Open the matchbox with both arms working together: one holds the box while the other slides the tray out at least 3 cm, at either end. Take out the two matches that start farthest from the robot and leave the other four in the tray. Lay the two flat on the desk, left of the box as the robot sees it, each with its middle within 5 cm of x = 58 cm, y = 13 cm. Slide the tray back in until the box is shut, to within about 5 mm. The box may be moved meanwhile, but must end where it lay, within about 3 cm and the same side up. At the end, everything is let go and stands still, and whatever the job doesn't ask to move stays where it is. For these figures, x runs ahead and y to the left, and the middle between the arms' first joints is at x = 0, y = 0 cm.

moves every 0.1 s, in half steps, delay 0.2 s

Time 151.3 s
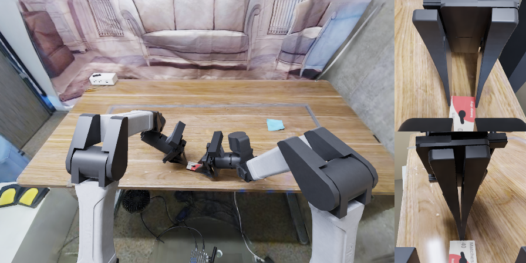C547 R495655348410536526528501596029 L487655351579558482477500403000

R500486500 L456478504500488500500
R500472500 L443464501500480500500
R500460500 L429450499500472500500
R500446508 L422430495500462502500
R497434518506498503490 L423414497502454500500
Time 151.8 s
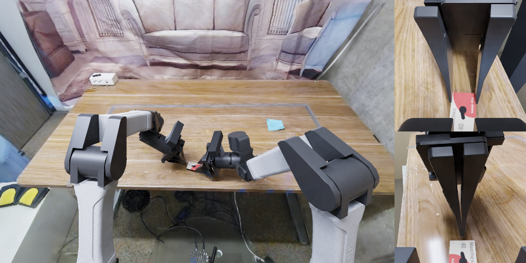C547 R496655347411538526529503596029 L484654351580558484480501402000

R494426544509498506490 L429412497502452500500
R493420566513496509490 L433418497500450500500
R492420594519498510490 L443436497498456502500
R490422618526496513490 L452452497496464501500
R485426609528492514490 L458466494496470501500
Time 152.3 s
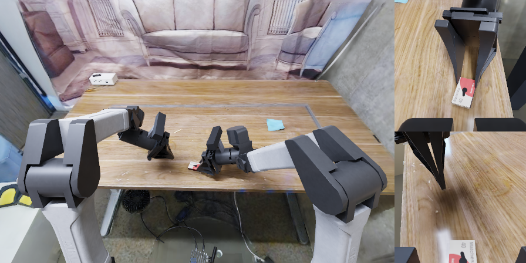C547 R498653351414545524532512594029 L474640351582558506505503400000

R482428606530490514490 L461478492495476503500
R480424606530488516490 L463482489495480503500
R480424612532488516490 L465482491497482504500
R482424617532488516490 L465484491497486504500
R484424617532488516490 L467486492497486504500
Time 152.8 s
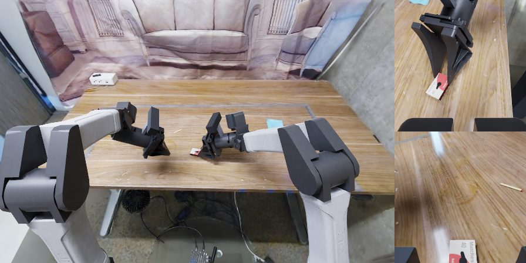C547 R498654368415546525535513593029 L472637351581557512514502401000

R482424613532488516490 L467488492497488506500
R483426609530488516490 L469488490499490506500
R485426601530488516490 L469488490499490506500
R483428586530488516490 L469488490499490504500
R484432572530488516490 L473492491499490504500
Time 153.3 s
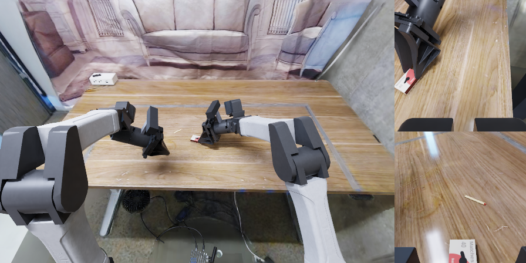C547 R499654386415546526535512593030 L471636351581557514516501401000

R484436564530488516490 L483498491497494504500
R483438558530488514490 L493506493
R484444550530490514490 L499506496
R486450542530490514490 L501506496
R487452536530490512490 L501504496
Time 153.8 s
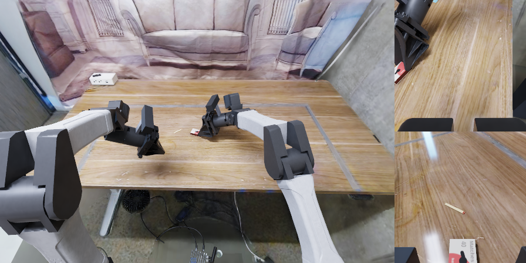C547 R498655394414544525534513593030 L468634351579558517520502402000

R487456536530492512490 L503504496
R487462536530492512490 L502502498
R487466536528492512490 L502502498
R487470538528492512490
R487474538529494510490
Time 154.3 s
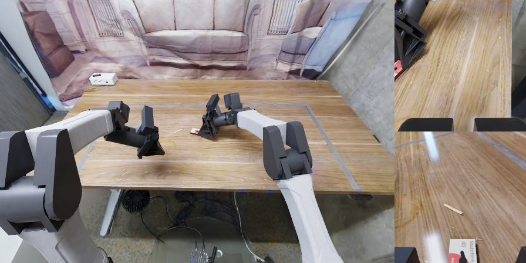C547 R498655394413543524532513594030 L468635350579559517520501402000

R487476536529494510490
R487478534529496510490
R487478534529496510490
R490478533527496507490
R490478531525496507490
